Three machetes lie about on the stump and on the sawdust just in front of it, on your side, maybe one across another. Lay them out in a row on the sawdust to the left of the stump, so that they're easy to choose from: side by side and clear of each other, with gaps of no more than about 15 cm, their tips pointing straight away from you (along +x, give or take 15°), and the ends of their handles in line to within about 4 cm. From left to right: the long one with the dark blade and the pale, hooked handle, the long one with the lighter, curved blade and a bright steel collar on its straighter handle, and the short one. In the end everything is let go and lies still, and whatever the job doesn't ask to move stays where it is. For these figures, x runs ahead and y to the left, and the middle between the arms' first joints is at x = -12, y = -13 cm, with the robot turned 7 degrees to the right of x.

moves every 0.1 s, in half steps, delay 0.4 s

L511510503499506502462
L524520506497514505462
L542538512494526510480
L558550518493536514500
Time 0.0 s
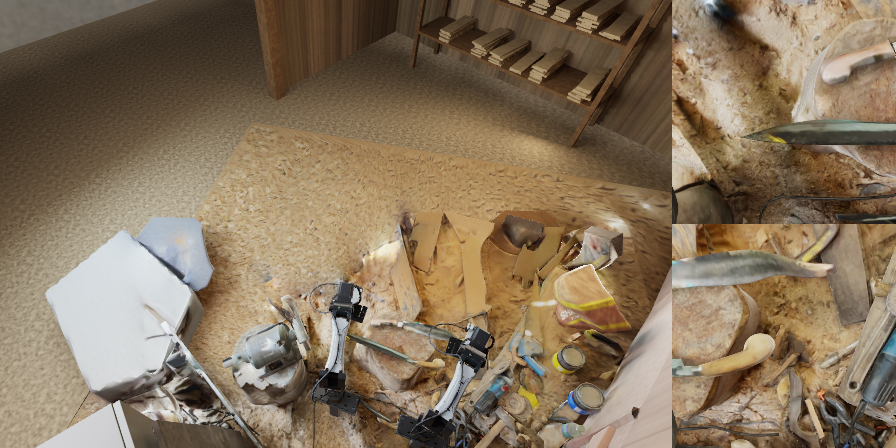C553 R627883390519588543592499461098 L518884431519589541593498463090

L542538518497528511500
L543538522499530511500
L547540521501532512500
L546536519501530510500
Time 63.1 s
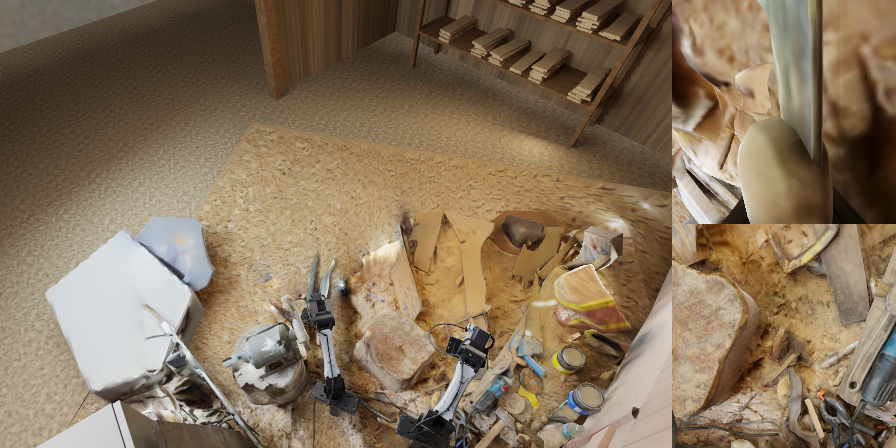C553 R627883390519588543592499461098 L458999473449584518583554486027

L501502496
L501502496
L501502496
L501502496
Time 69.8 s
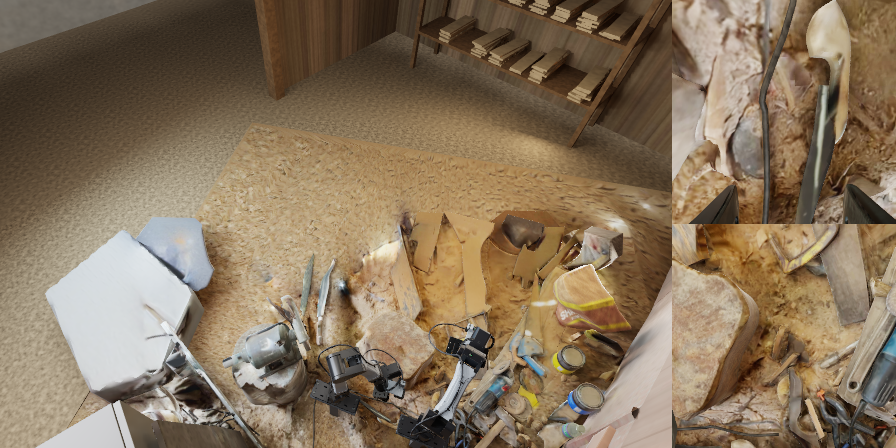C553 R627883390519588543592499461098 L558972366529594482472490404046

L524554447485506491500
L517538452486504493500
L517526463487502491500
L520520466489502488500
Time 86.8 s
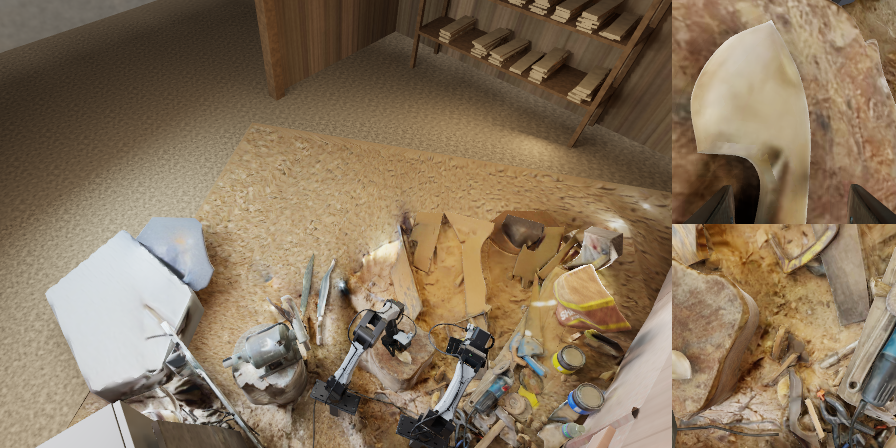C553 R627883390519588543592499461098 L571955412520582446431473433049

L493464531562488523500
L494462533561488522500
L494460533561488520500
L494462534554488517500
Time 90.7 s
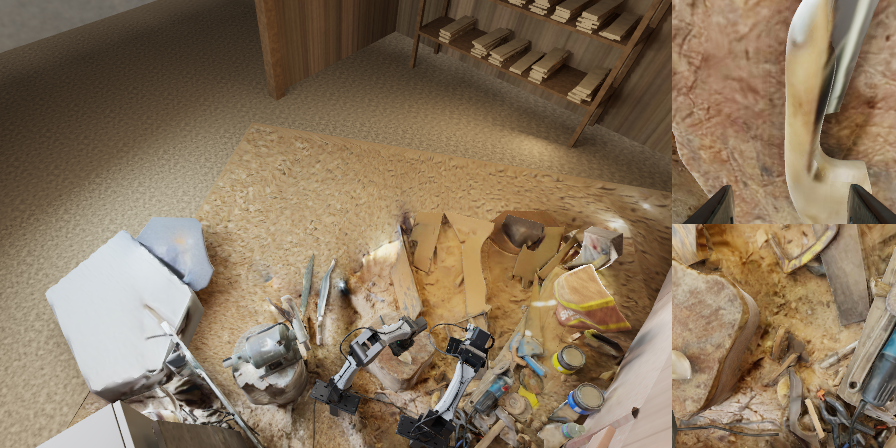C553 R627883390519588543592499461098 L573948411494600496579507560049

L499496511
L500498508
L500498508
L500498508
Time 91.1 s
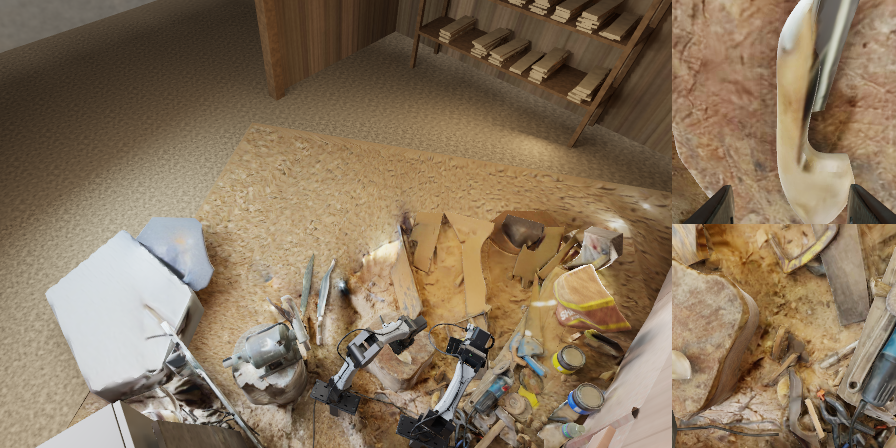C553 R627883390519588543592499461098 L573945413496600501579503561049

L500498508
L500498508
L502498508
L501498506
L501498506
L503498505
L503498503
L503498503
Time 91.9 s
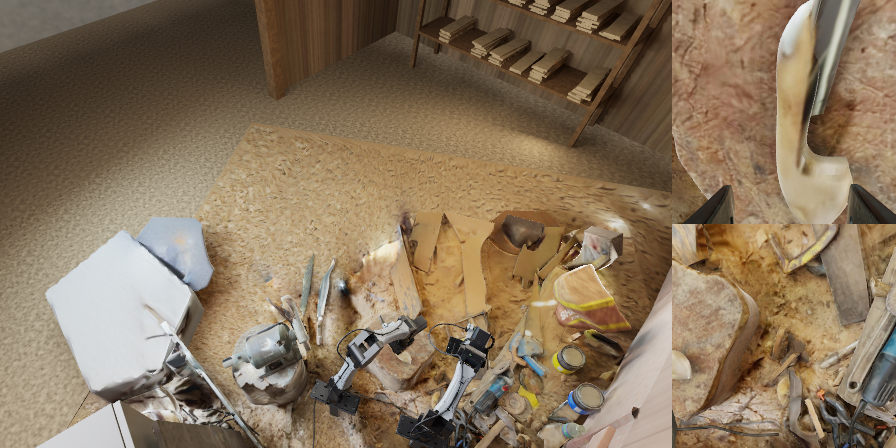C553 R627883390519588543592499461098 L573945413495600501579503561049

L503498505
L503498505
L503498503
L503498503
L503498503
L507514502
L509530502
L510548499
L503564497
L500570494
L499556496
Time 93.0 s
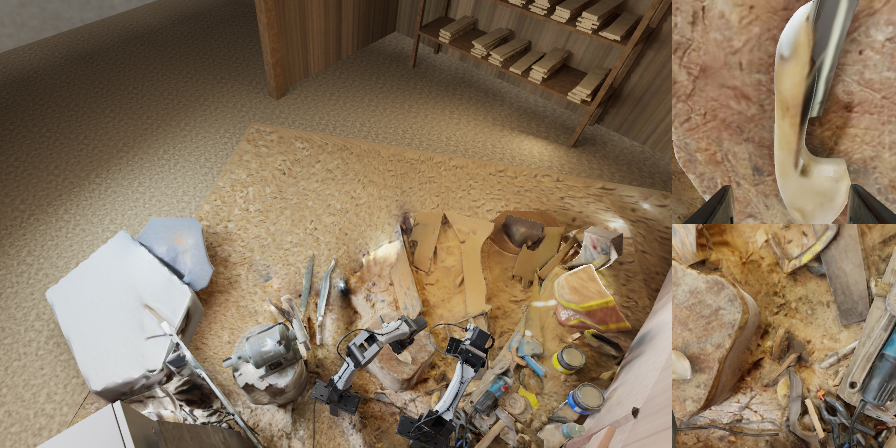C553 R627883390519588543592499461098 L574945414497600503579501562049

L500548498
L498544499
L495548497
L490550494498500507500
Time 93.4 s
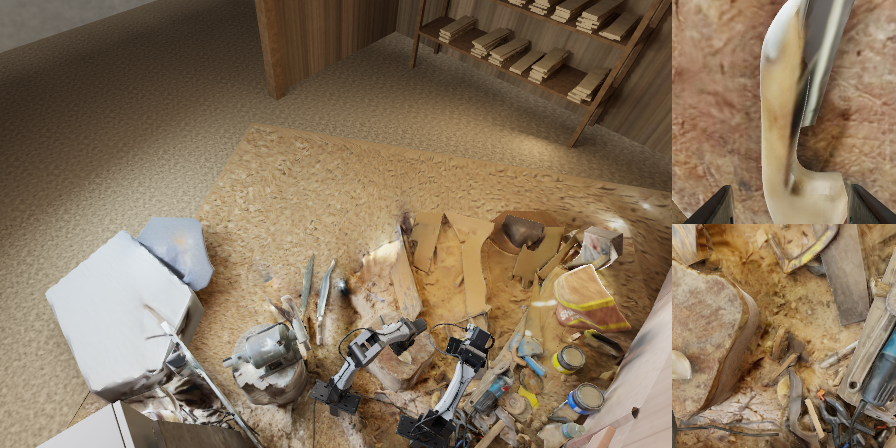C553 R627883390519588543592499461098 L575951414497600503579500562049

L492542494498500507500
L491540496498500507500
L493540496497500505500
L490544494496500507500
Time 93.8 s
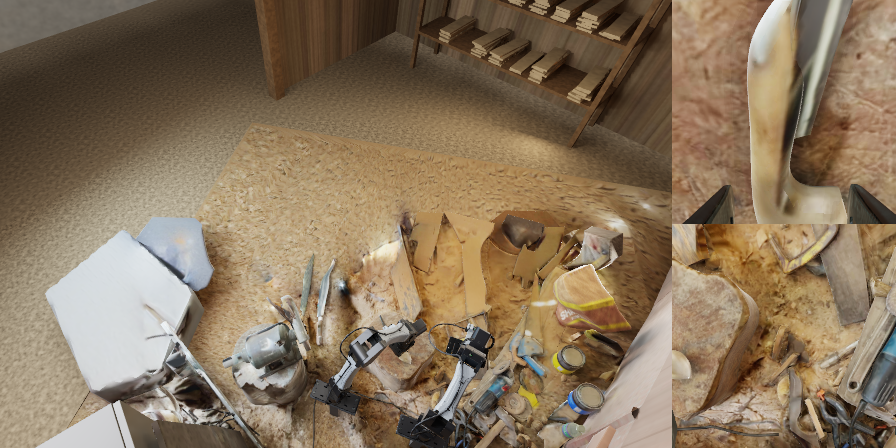C553 R627883390519588543592499461098 L575954414498600504578499562049

L488542493496500507500
L488536495496500507500
L488530493496500507500
L488526493496500507500
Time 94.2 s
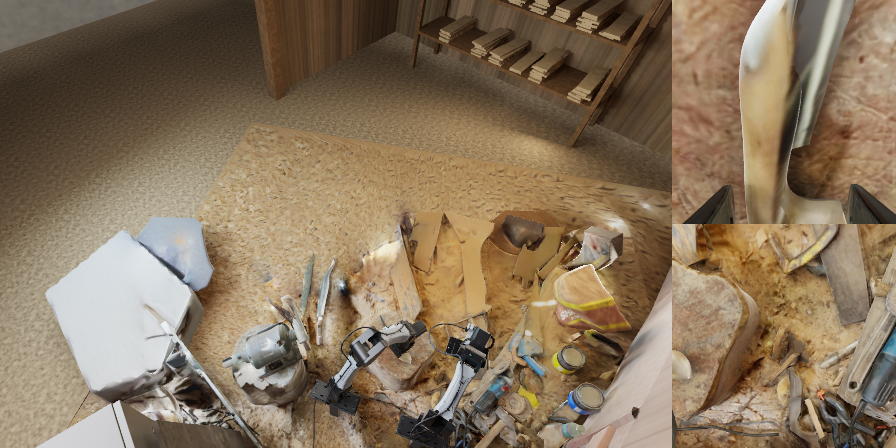C553 R627883390519588543592499461098 L575956415499600505578498562049

L488526493496500507500
L488526493496500507500
L488528493496500507500
L488526493496500507500
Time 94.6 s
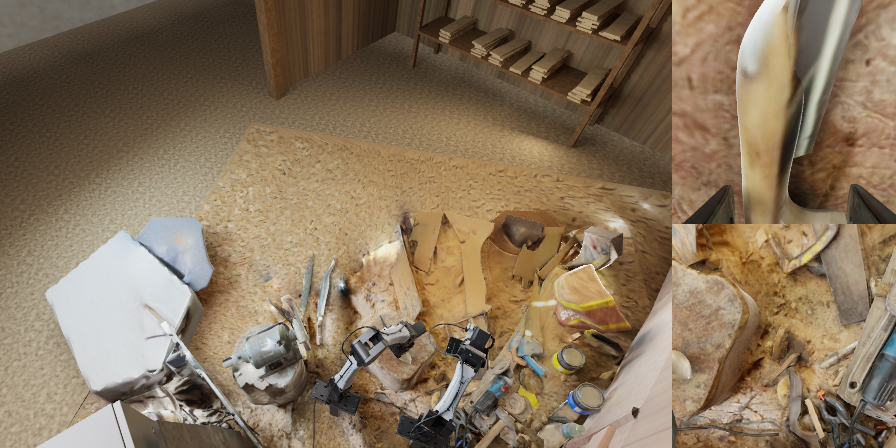C553 R627883390519588543592499461098 L576957415499600505578498562049

L488526493496500507500
L488526493496500507500
L488528493496500507500
L488528493496500507500
L488524493496500507500
L490518494
L490516494
L490516494
L490516494
L490516494
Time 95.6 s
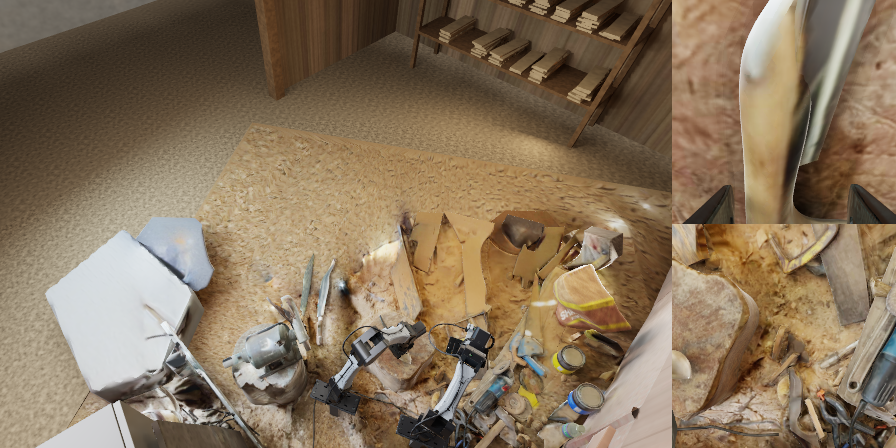C553 R627883390519588543592499461098 L575958414497600504578500562049

L490516494
L491514496
L493510498
L498504499
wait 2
L500502500500500500460
L498502500500500500460
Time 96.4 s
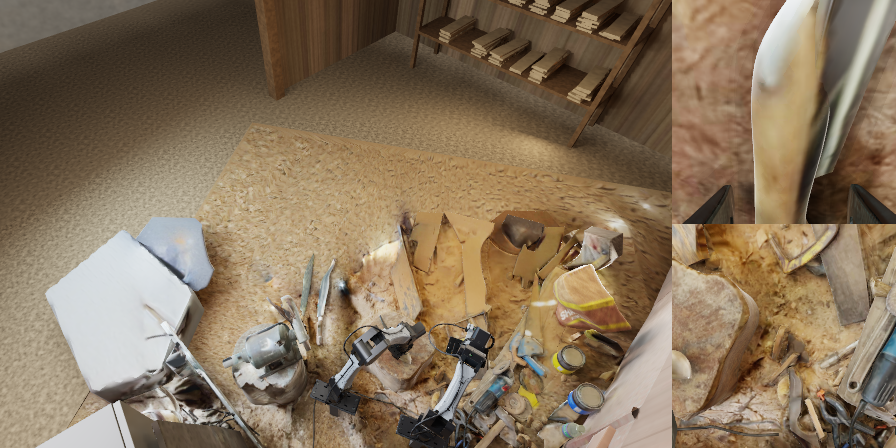C553 R627883390519588543592499461098 L574960414496600503578502562049

L497502497498500500469
L499502496498500499474
L501502496498500499474
L501502496498500499474
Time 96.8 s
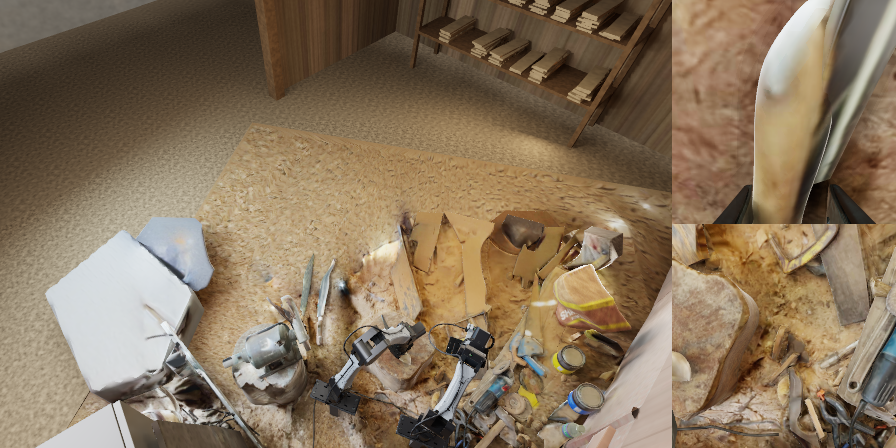C553 R627883390519588543592499461098 L574960414495600504578501562027

L500484494
L500466494
L494432500498504499490
L485400506498506499490
L472392526499516496490
L462390547504524491490
L452404554503530489490
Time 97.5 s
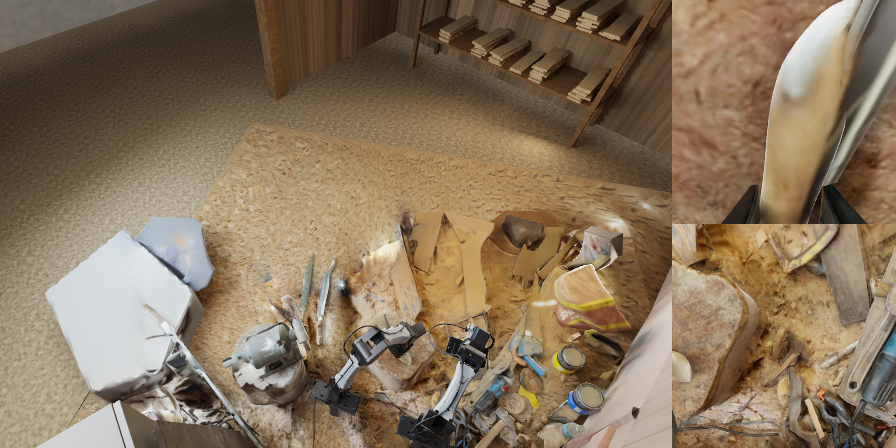C553 R627883390519588543592499461098 L573960414494600503578503562027

L443424554504534491490
L448438548504538493490
L455446542504538491490
L472454528504530493490
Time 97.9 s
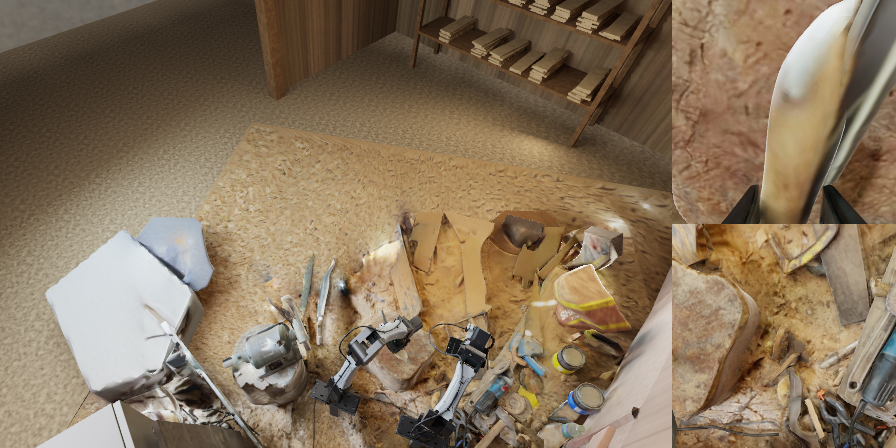C553 R627883390519588543592499461098 L565950419492600501582506557027

L477456522504526493490
L482458519504524493490
L481456521506522490490
L481454523506518490490
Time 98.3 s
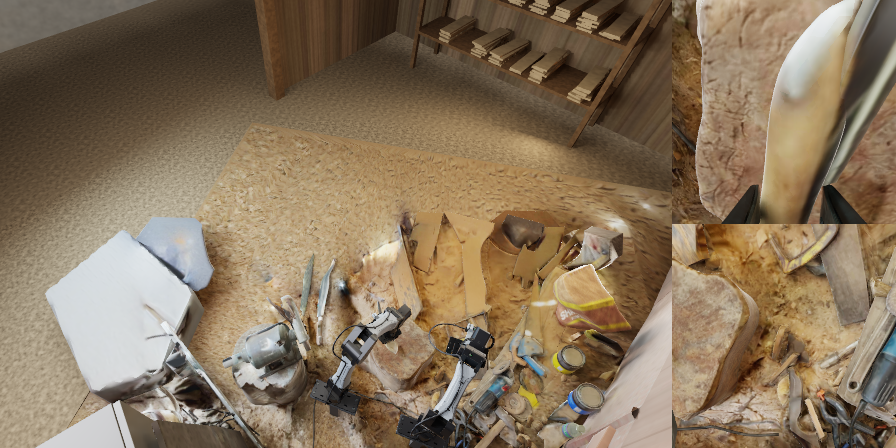C553 R627883390519588543592499461098 L558947425493600501588506547027

L486456518508516490490
L491458515508514490490
L493458514508512490490
L494458516508512490490
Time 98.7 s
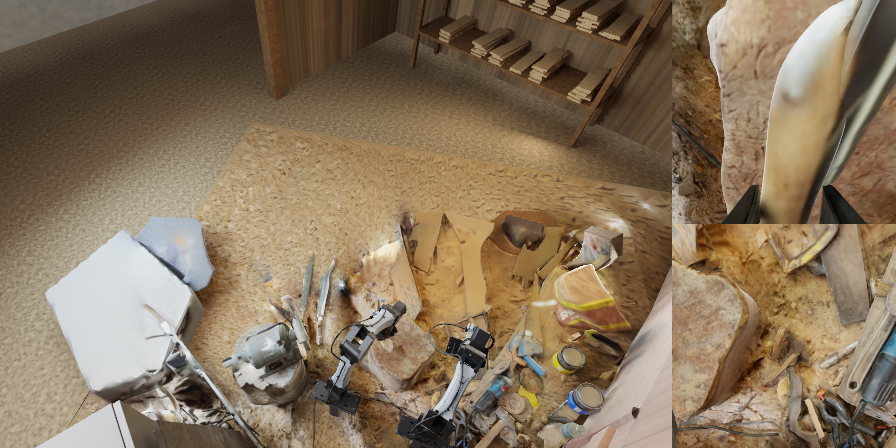C553 R627883390519588543592499461098 L553946428492600500592507539027

L492458518508512490490
L496458516508510490490
L501458512508508490490
L504458509508506490490
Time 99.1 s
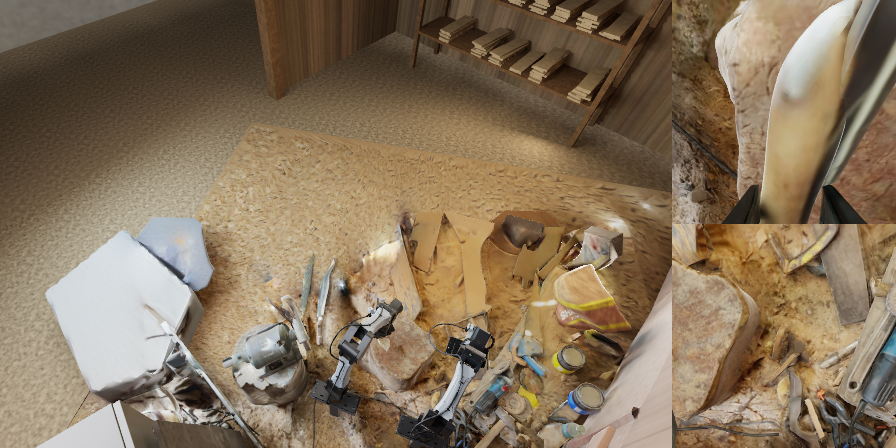C553 R627883390519588543592499461098 L552946429493600500593507535027

L506458509508506490490
L506458509508504490490
L508458508508504490490
L509458510508502490490
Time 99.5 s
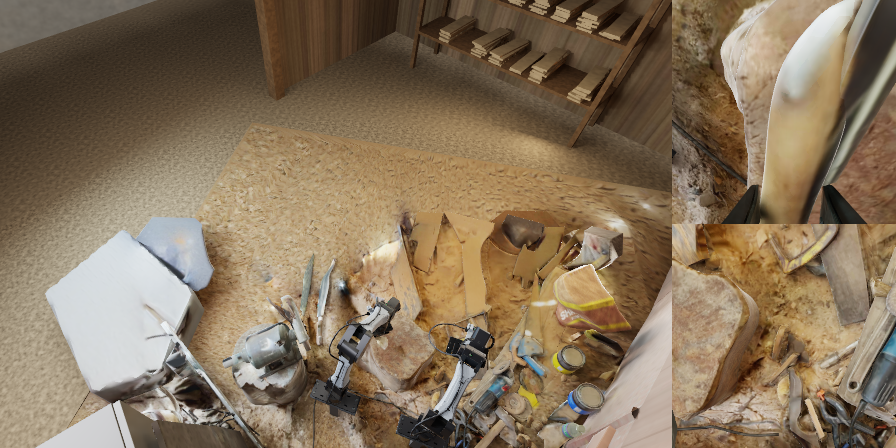C553 R627883390519588543592499461098 L550946430492600500594507533027

L509458510510502489490
L509458510510502489490
L509458510509502487490
L509458510509502487490
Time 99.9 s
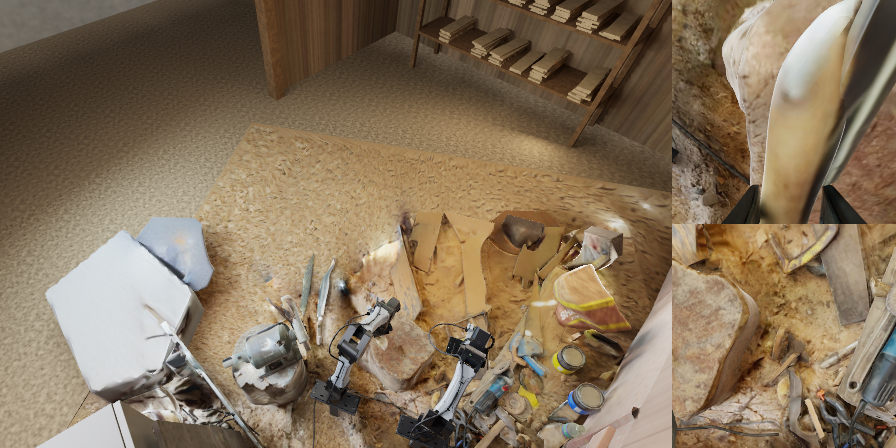C553 R627883390519588543592499461098 L550946429492600499594508532027

L509458510510502489490
L509458510510502489490
L509458510510502489490
L500500500500500500490
hold
hold
hold
hold
hold
hold
L500500500
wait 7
L483498513500502500490
L462496522500506500490
L438494532500510498490
L425492540500516498490
L427488539500520498490
L432482540501522496490
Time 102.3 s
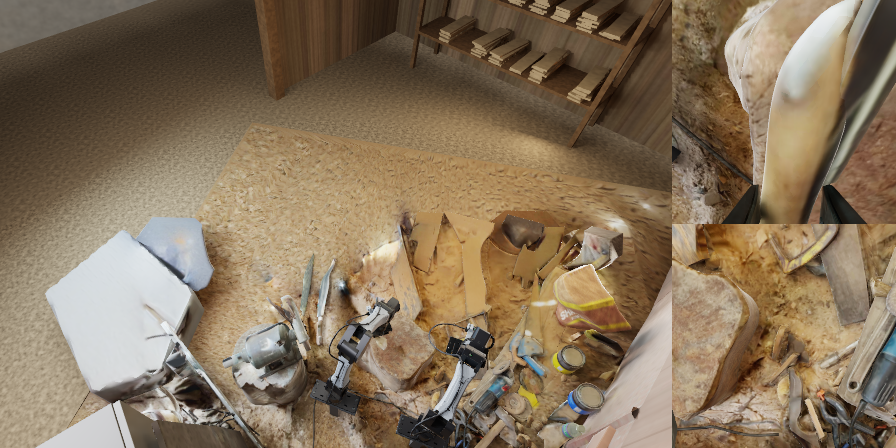C553 R627883390519588543592499461098 L548946430492600499594508532027

L432482540503524495490
L428480543503526495490
L449480534503522495490
L454490537503522495490
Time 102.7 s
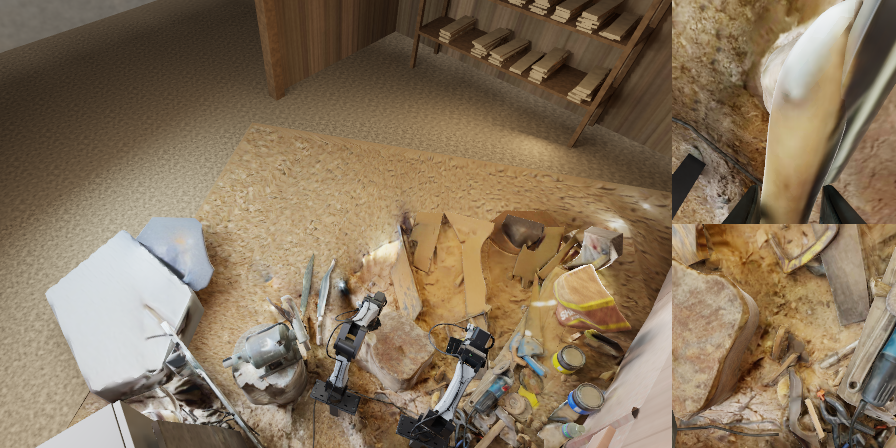C553 R627883390519588543592499461098 L535947436491600496595509528027

L451500541505524495490
L443510550505524495490
L456510544505518495490
L464532538501518496490
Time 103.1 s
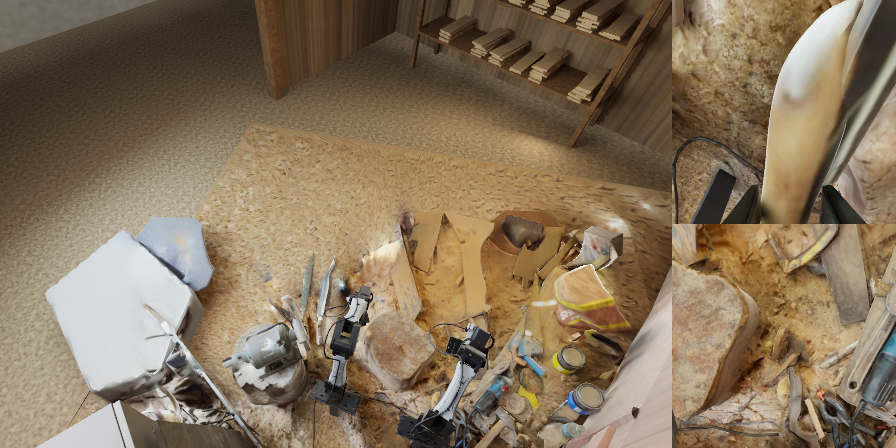C553 R627883390519588543592499461098 L523947441492600495597509522026

L470548537501520496490
L465564540503520495490
L471552532503514495490
L479562522503512495490
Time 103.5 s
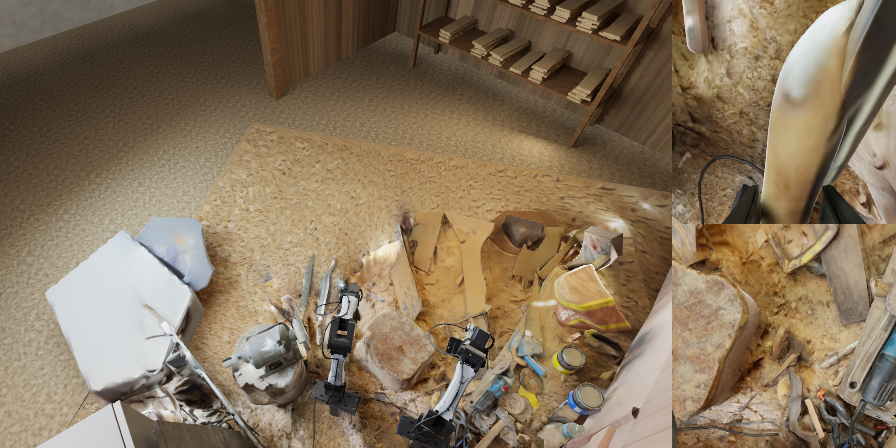C553 R627883390519588543592499461098 L513950445493600495599507514026

L490572517501512496490
L491588515501512496490
L491572513501508496490
L493572512503508495490
